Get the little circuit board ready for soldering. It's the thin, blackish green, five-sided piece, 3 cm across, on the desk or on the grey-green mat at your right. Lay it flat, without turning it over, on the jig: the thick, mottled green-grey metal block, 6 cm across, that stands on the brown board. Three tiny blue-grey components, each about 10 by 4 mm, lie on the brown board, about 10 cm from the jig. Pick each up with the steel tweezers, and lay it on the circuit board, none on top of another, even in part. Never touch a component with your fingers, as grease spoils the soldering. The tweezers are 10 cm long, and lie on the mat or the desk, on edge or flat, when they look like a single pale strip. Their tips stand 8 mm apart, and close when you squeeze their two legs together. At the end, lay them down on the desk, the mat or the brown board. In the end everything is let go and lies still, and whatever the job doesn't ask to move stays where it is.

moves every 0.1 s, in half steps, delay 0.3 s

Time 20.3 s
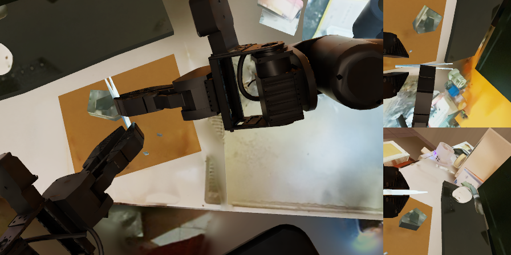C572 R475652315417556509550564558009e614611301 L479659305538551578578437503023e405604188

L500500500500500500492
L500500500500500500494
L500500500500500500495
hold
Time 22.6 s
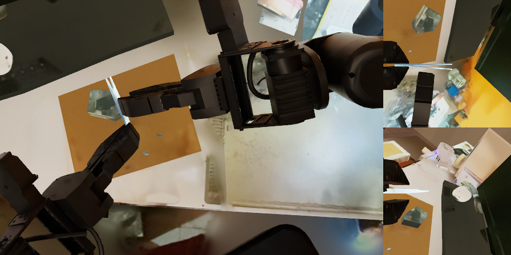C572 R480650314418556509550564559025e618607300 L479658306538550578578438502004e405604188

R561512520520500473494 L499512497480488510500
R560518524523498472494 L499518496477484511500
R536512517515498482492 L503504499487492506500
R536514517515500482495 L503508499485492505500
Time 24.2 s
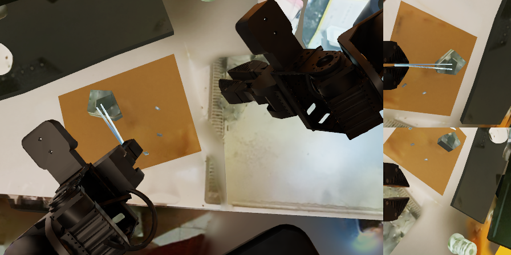C572 R519660328458582539568501573017e628594299 L475673301500588547579471553004e411612209

L493512502485488507500
L497506501490494505500
L497506503492494506500e505482534
L496510499489490507500e506476543
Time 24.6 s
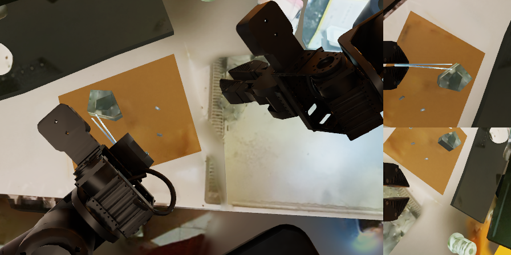C572 R519661328458582539568500573017e628595299 L474678300489594531574487565004e416615219

L494512500487490508500
L494512498487492506500
L493504502494496504500
L495500502e500482517
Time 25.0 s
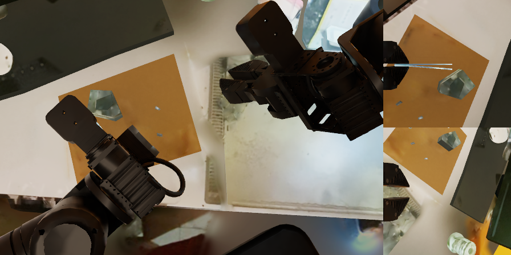C572 R519660328458582539568500573017e628595299 L473680299484596522571496571004e418613225

Le499488510
hold
hold
hold
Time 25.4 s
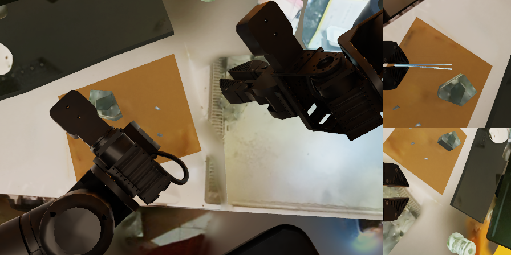C572 R519660328458582539568500573017e628595299 L472681299481597517569500573004e418609230

L502504501
L504510501
L502512501
L499512497e499472521
L498510499e498462525
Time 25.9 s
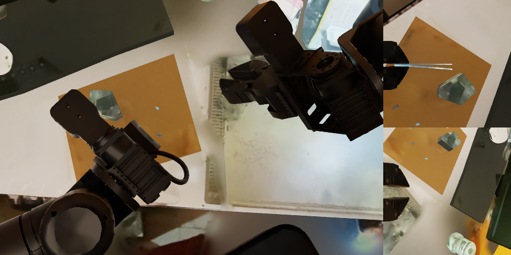C572 R519660328458582539568500573017e628595299 L473681299481597518569500573004e418608231

L494504500
L498506499
L499508497e503478516
L500500500
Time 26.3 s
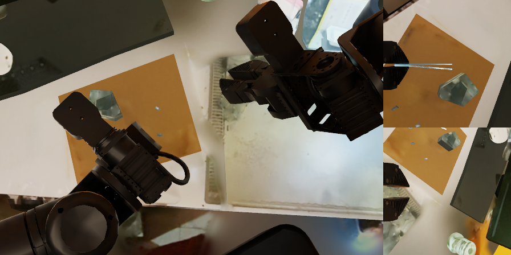C572 R519660328458582539568500573017e628595299 L473683299482597518569500573004e418604234

L500500500500500500500
hold
hold
hold
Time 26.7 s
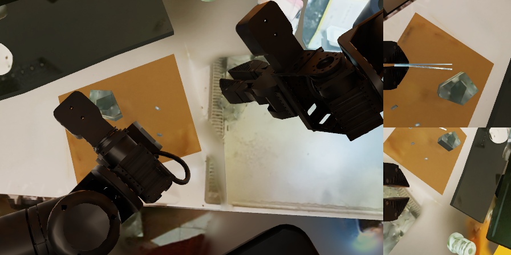C572 R519660328458582539568500573017e628595299 L473683300482597518569499573004e418602236

Le500510494
L501502498500500500516
L498502499500500500516e499494502
L498500499500500500513e499492504
L497500497499500502506
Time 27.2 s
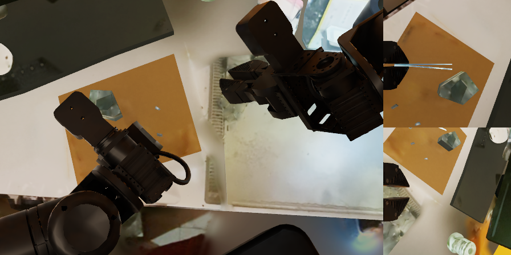C572 R519660328458582539568500573017e628595299 L474683300482597518569499573005e418602235

hold
hold
hold
hold
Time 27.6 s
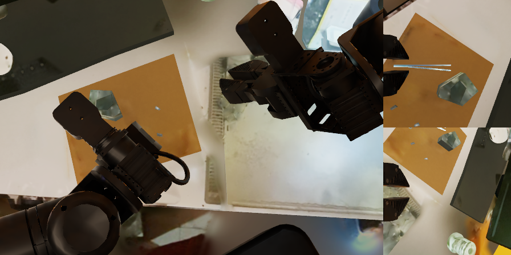C572 R519660328458582539568500573017e628595299 L473683300482597518568499573019e418601236

L502484501
L502468501
L500462500510506501500
L499466496519512505500e482460496
R477506487 L502482484524518509500e484462496
R453510477 L500486483528522512500
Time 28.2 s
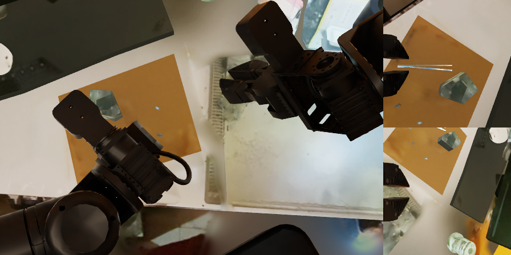C572 R519660328458582539568500573017e628596299 L474680299482596519569499572020e418600236

R438514467499502502500 L500498477522518510500
R435512468 L499498480519514507500
R434514466 L500498483517514506500
R435514468 L500500483517514506496e495492496
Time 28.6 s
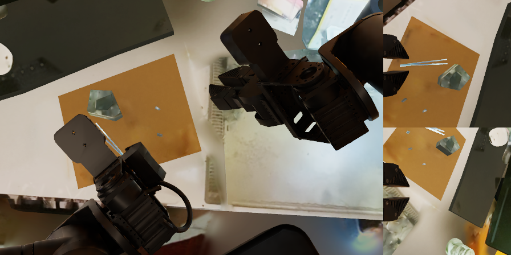C572 R514661325458581540569499573017e622601301 L474675297480590539578490562020e415595234

R433514467499502502500 L502500484517514506495e497494497
R435514468 L499498485516514508500
R436514466 L499498485517512506500
R435514468 L498500482517512506500
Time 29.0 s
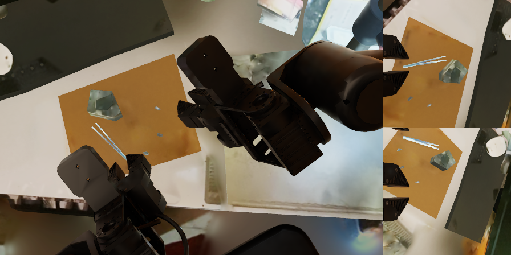C572 R501664319458581541570500572017e609612303 L474674295481582554585486551018e413596231

R435514468502502501500 L498502482517512506500
R437516469 L497502484516512508500
R436518464 L499504485516512508500
R437516469 L498504487517512506500
